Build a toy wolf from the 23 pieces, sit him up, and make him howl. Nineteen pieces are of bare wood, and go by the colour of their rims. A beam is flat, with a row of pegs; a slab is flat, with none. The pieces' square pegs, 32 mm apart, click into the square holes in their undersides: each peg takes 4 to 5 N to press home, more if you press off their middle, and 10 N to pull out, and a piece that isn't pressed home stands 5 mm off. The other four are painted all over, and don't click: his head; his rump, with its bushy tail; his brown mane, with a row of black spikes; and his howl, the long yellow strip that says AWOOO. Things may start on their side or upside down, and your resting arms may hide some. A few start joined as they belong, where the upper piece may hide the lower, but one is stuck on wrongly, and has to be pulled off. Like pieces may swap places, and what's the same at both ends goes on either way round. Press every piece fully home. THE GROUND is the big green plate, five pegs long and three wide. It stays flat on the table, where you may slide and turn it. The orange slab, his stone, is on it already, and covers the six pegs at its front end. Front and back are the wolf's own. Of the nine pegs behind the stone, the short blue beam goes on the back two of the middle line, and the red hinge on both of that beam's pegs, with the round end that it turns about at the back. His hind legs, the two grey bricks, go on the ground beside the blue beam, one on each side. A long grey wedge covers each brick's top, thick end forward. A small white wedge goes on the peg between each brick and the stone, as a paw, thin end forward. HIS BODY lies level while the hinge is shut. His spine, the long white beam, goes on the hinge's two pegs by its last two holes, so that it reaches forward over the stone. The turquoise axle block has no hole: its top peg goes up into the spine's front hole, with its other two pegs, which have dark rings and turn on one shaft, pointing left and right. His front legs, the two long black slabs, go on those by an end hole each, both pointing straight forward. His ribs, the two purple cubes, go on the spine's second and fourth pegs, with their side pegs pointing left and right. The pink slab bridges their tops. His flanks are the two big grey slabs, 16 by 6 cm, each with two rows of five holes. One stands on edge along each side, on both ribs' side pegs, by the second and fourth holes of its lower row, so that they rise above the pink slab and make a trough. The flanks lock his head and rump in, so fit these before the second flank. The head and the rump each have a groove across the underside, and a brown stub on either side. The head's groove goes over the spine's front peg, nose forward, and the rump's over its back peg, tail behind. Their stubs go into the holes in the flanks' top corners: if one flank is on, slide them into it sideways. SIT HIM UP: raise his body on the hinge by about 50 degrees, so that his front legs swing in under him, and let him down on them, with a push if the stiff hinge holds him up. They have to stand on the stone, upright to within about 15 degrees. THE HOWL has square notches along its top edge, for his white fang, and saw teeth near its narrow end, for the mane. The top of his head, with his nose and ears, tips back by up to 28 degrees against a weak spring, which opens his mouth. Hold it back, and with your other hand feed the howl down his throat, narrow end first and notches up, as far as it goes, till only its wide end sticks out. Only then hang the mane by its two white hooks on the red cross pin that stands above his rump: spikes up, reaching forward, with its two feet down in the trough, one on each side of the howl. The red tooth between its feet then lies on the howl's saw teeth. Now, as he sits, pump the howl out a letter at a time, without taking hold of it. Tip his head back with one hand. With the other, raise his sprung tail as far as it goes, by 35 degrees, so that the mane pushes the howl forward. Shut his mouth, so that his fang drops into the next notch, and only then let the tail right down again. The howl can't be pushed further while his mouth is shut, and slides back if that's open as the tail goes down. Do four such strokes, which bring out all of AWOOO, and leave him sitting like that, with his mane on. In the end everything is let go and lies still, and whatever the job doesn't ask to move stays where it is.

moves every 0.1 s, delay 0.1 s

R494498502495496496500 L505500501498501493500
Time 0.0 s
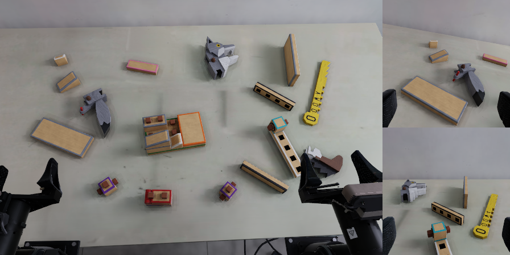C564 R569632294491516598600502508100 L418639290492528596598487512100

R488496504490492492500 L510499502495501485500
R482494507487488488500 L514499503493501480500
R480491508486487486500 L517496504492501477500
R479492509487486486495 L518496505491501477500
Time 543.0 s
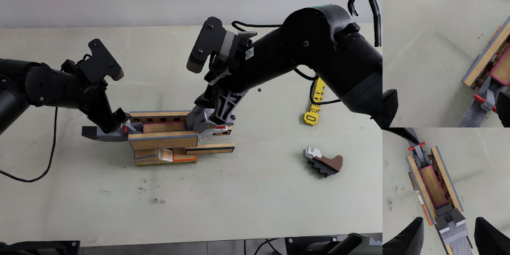C564 R506609316451585520535498594049 L459632325528587541561517422098

R531473506506519503505 L519507492495516504500
R534475507506520504508 L521508491495518504500
R538477507505522504508 L524509489494520504500
R537490519502523502500 L525509488494521504500
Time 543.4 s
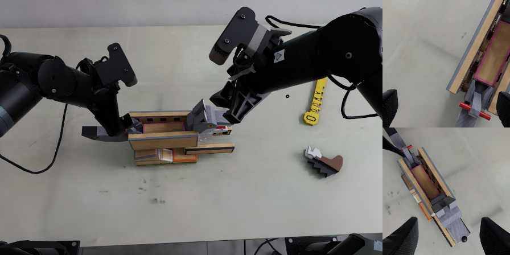C564 R514603314452583531551498586059 L465633323531589533545516412098

R534504531499522500500 L524509487494521503500
R529512534498519498500 L520508489494517503500
R528517536496518497500 L520508489494517503500
R529520538496518497500 L521509488493518503500
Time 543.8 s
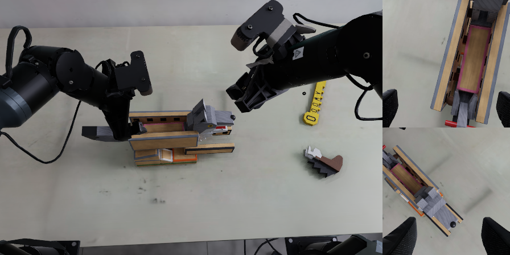C564 R523604318459584535567502574060 L472635320534591523525514404098

R528517536497517498500 L519509488493516503500
R531518535497517498500 L517519490491512504500
R533519535497518498500 L516528492489507506500
R532518533498517497500 L514529494489504506500
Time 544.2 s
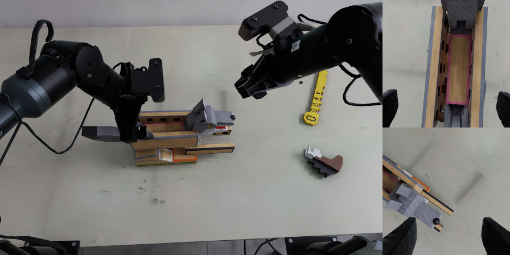C564 R529612325467589532578507562060 L478639318534593512510509401098

R534519532498517497500 L508520495492502504500
R536520532498517497500 L503510496495501503500
R535519530498516497500 L500504497497501502500
R536520529498517497500 L500503496497501502500
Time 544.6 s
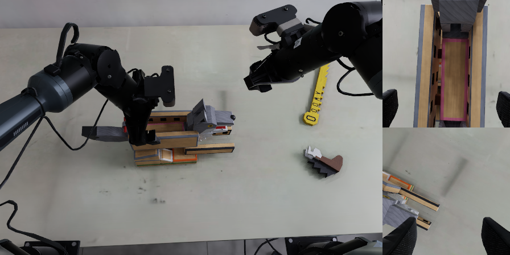C564 R537621332474592529587509548060 L481644318532594507508504400098

R539521528498518497500 L500504496497501502500
R538520527498517497500 L500504496497501502500
R540521525498517497500 L500504496497501502500
R541522524497517497500 L500504496497501502500
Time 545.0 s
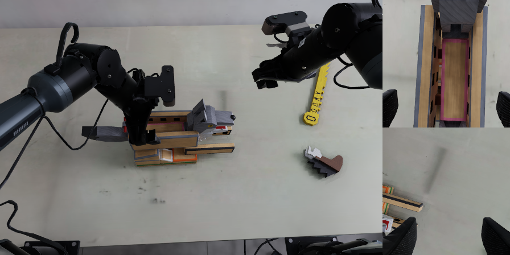C564 R545629336481595525594510532060 L481644318532594506508504400098

R540520523498516497500 L500504496497501502500
R541522521498516497500 L500503497497501502500
R543522520498517496500 L500502498
R542521518498516496500
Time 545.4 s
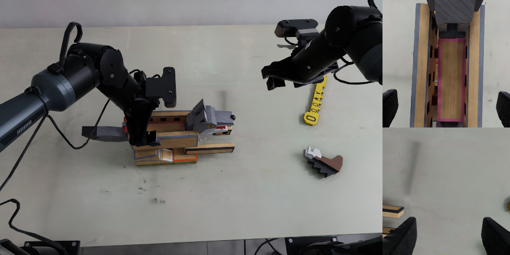C564 R554637340486597519598511516060 L481645317531595504508502400098

R543523515497516496500
R545524514497517496500
R544523513498516496500
R545524511498516496500
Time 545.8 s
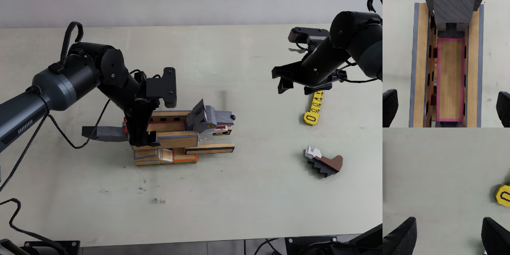C564 R564646341491599512600509499060 L481645317531595503507501400098

R545526509497516496500
R544525508497516496500
R545526506497516496500
R544526504497515496500
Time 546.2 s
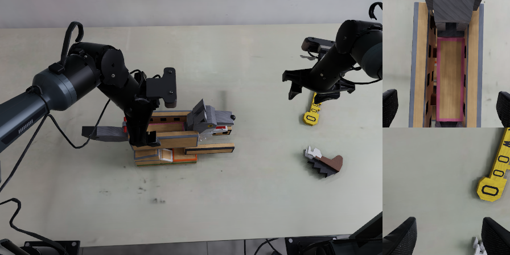C564 R575656341495600504598506481060 L481645317530595503507501400098

R543525503497514496500
R535518504499511497500
R528517505501507497500
R523516506502505497500
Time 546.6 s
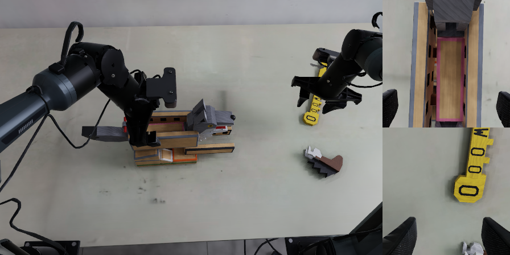C564 R582663340496600498595504470060 L481645317530595503507501400098

R520517507503504497500
R520515507503504497500
R519512507503503497500
R519510508503503496500
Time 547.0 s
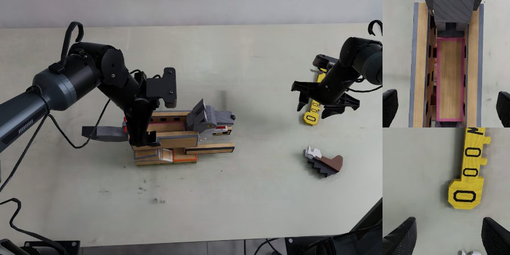C564 R583668339496600497594503467060 L481645317530595503507501400098

R519509507503503496500
R519508507503503497500
R518508507503503497500
R518507507503502497500
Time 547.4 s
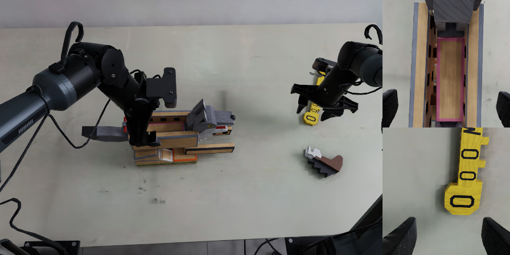C564 R584671339496600497594502466060 L481645317530595503507501400098

R517505507503502497500
R516502507504502497500
R516500507504502497500
R516500507504501497500
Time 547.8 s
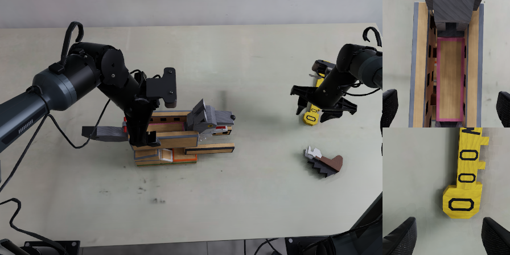C564 R585673339496600496594502465060 L481645317530595503507501400098

R516499507504501497500
R516499508504501497500
R516498508504501497500
R516498508504501497500
R516498508504501497500
R516498508504501497500
R516498508504501497500
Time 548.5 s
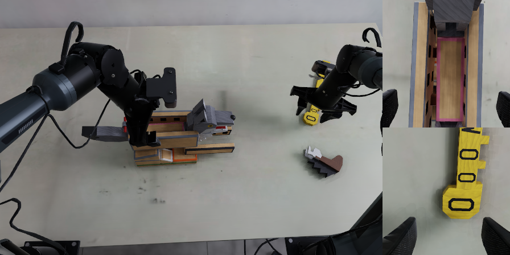C564 R585673339497600497594502465060 L481645317530595503507501400098

R513498507503501498500
R508498505
R504498504
R502498504
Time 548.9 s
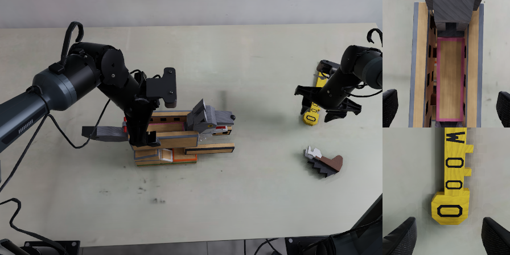C564 R588673340498600498593501463060 L481645317530595503507501400098

R502498504
R502498505
R502499504
R501500503
R501500501
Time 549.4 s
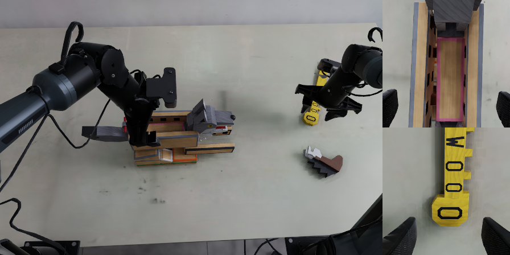C564 R588673340498600499593501463060 L481645317530595503507501400098

hold
L503509500
L505519500
L507525500
L507525501
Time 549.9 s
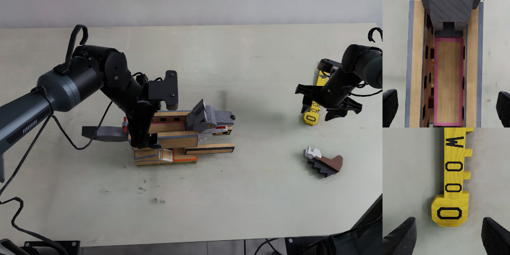C564 R588673340498600499593501463060 L481648316529596502507500400098

L507521502
L507516501
L506513501
L506511501502499499500
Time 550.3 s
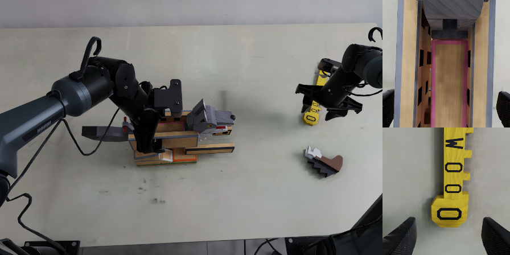C564 R589673341499600500593501463060 L483654317529596502507500400098

L505510501
L504510501
L503510501
L503510501
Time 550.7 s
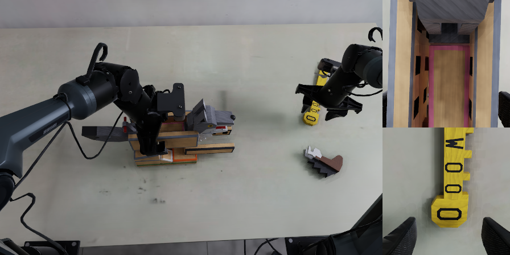C564 R589673341499600499593501464060 L484657317529596503507501400098

L503507500
L503504500
L502503500
L502502500
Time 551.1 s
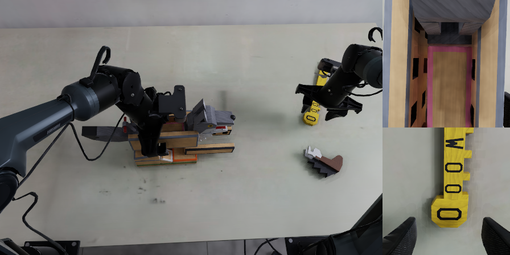C564 R589673341499600499593501464060 L485659317529596503507501400098

L501502501
L501502500
L501502500
L501502500
L501502500
L501502500
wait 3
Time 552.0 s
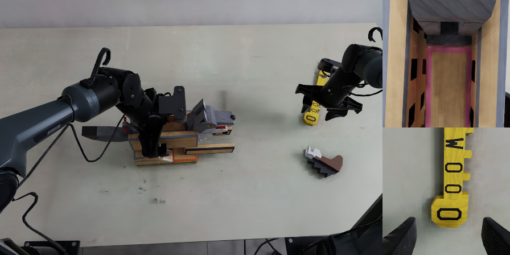C564 R589673341499600499593501464060 L485659316529596504508501400098

L500500501500500500460
L500500501500500500460
L500499501500500500460
L501500499500500500460
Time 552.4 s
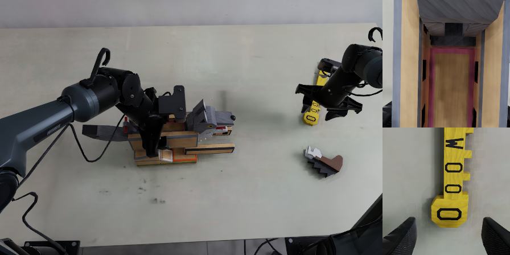C564 R589673341499600499593501464060 L485659317530595504508502400065

L500500500500500500460
L500500501500500500460
L500500501500500500460
hold
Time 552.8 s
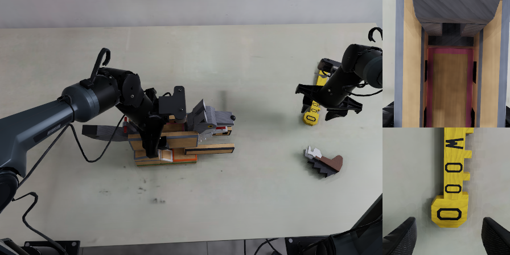C564 R589673341499600499593501464060 L485659317530595504508501400063

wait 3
L500498501
L501497501
L510497506501494499490
L518497511501489499490
L526496515501484499490
L531496519502481498490
L533496522503480498490
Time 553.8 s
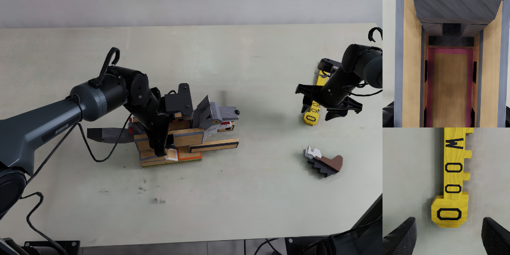C564 R589673341499600499593501464060 L490659318528596505520499402063

L532495524503480498490
L532495526504480497490
L531495526504480497490
L530495525504480497490
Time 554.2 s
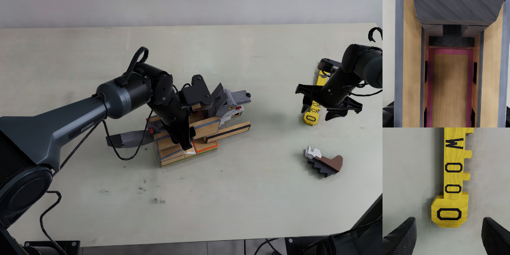C564 R589673341499600499593501464060 L498659322526596510537499407063

L529494525504480498490
L528494524504480498490
L526494523504482497490
L521494520504486497490
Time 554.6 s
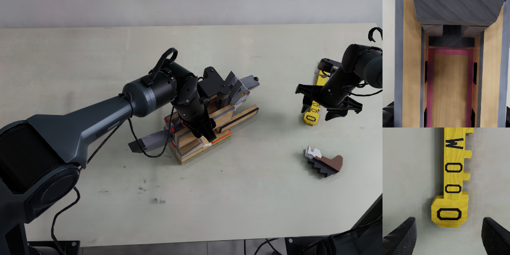C564 R589673341499600499593501464060 L507659327523596516555501416063

L518494518504488497490
L515493517504490498490
L514494516504491498490
L512493515504492498490
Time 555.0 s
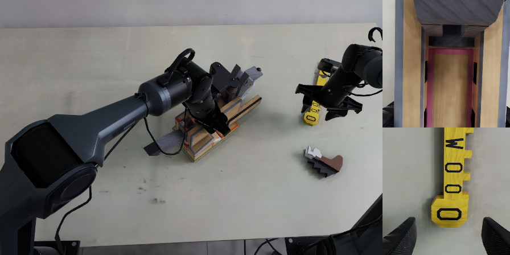C564 R589673341499600499593501464060 L512659329521596518564501423063

L511493515504493498490
L510493514504494498490
L506496512503496498490
L503499510503497499490
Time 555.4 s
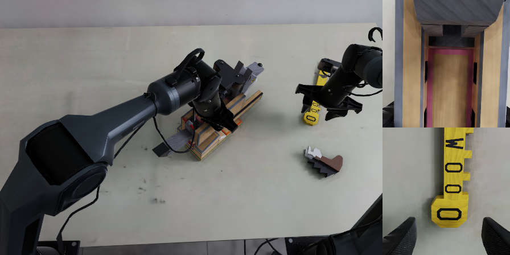C564 R589673341499600499593501464060 L515659331519596519569501428063

L502498509503498499490
L502498509503498499490
L502498509503499499490
L502498509503499499490
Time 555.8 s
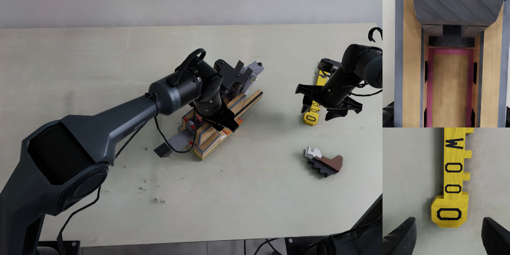C564 R589673341499600499593501464061 L515659331519596520570501428063

L502498509503499499490
L502498509503499499490
L502498509503499499490
L502498509504499499490
L500494504506499495490
L498491498508499491490
L497488498512499488490
L496487499513499487490
L496487498513499487490
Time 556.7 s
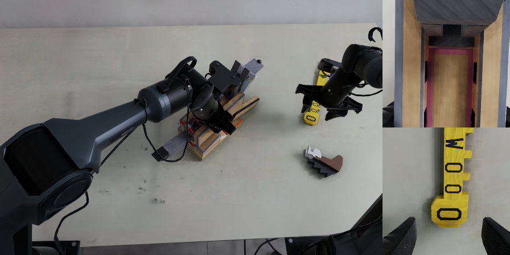C564 R589673341499600499593501464061 L514657330527592527570501428063

L496487498513499487490
L496487498514499487490
L496486498514499486490
L495486497514499486490
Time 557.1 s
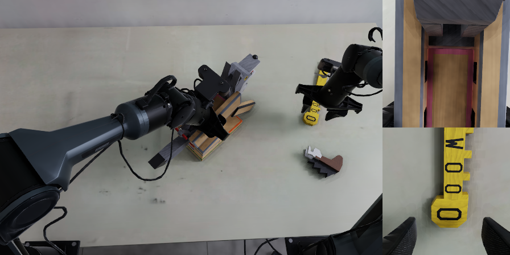C564 R589673341499600499593501464061 L513654328539583539570501429063

L495486497514499486490
L495486497514499485490
L495486496514499485490
L495486496514500485490
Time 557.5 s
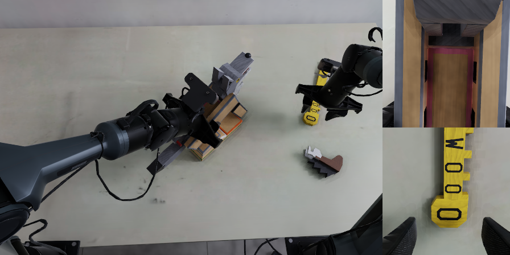C564 R589673341499600499593501464061 L510652326550571550570501429063

L494487496514500486490
L494487496514499486490
L495488496512500487490
L496488497511500489490
